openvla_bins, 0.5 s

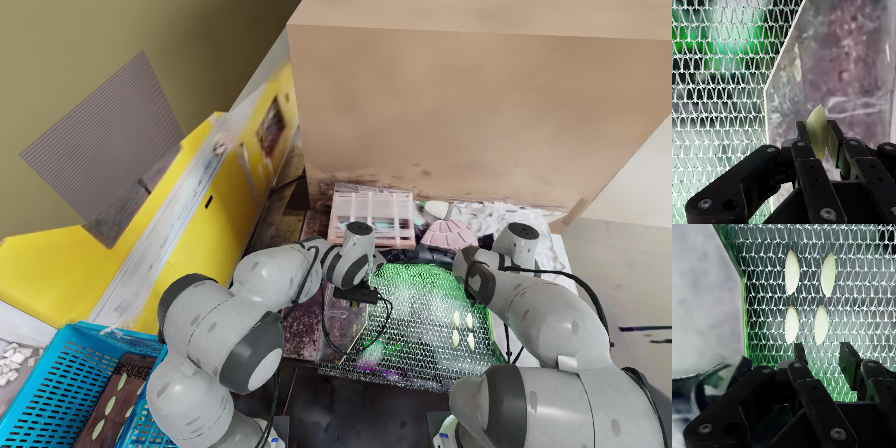R 444 246 1011, 1 68 73, -98 -12 13, 32. L 63 261 1081, 0 74 68, -98 -13 14, 19. Camera 1129, -3 -62 -79

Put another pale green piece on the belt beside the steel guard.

128 128 128 128 128 128 92 178 139 143 128 128 128 1
